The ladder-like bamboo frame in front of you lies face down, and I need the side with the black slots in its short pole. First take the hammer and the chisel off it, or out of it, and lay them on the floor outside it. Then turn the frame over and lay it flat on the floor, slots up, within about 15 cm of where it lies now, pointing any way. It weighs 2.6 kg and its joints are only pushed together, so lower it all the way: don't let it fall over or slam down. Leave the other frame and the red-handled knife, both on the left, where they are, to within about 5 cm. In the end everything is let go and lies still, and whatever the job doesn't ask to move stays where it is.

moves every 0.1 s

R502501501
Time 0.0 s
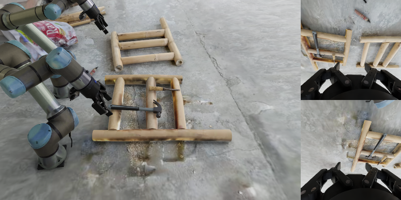C545 R461680415547588506484501599088 L434676581549587508485500599087

R507505504502501502500
R515511509504501505500
R523517514506502508500
R530523521506503510500
R535530530506504512500
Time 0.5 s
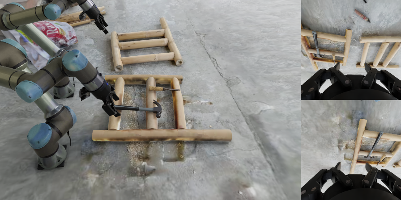C545 R469687421538592511488493599088 L434676581549587508485500599087

R538538540505504513500
R540545549504505514500
R539552558502505515500
R535557567500506515500
R528562574498505514500
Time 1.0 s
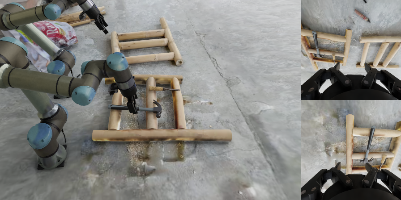C545 R486709446517598513498487599088 L434676581549587508485500599087

R521565578496505513500
R513565578495505511500
R506562575494505509500
R499557567494504507500
R496549556494503506500
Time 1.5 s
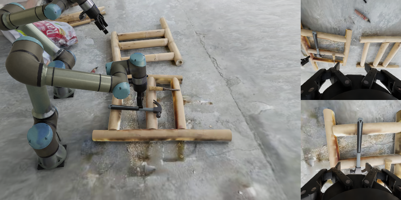C545 R489737479503600504507496600088 L434676581549587508485500599087

R495538543495502504500
R496523527497501502500
R498510512
R500502504
hold
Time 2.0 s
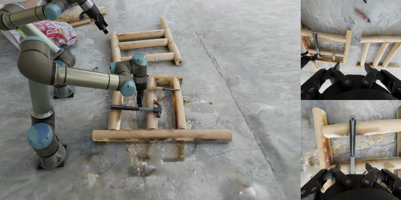C545 R488745488500600500508500600088 L434676581549587508485500599087

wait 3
L503500499
L511501495499501502500
L525503489498502504500
L539507482497503506500
L551511476496504508500
L561518471495505510500
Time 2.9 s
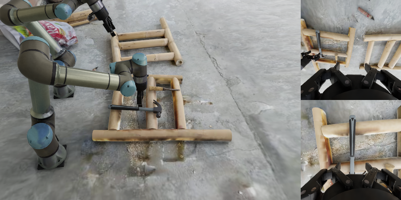C545 R488745488500600500508500600088 L449679575542591502488503599087

L570525468494505511500
L576535465494505512500
L580544463493505512500
L581554461493506513500
L580563462492505513500
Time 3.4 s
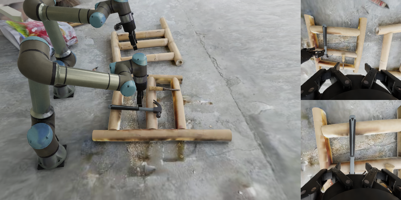C545 R488745488500600500508500600088 L483698559524597490495512599087

L576571463492505513500
L569576465492504512500
L561578468493503511500
L551576471494502510500
L542571475494502509500
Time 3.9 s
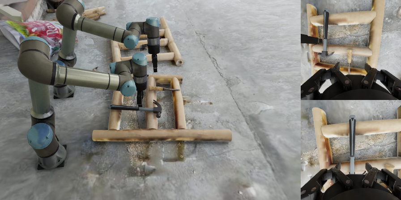C545 R488745488500600500508500600088 L512731544505597478497522597087

L532562479495502508500
L523548485496502506500
L514530491498501504500
L506514496
L501504499
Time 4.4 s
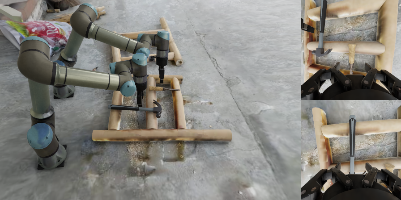C545 R488745488500600500508500600088 L520747540498596474497526596087

L500501499
hold
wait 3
R500506500500500500470 L500506498500500500471
R501512500500500500470 L500512497500500499471
R501517499500500500471 L500516496500500499472
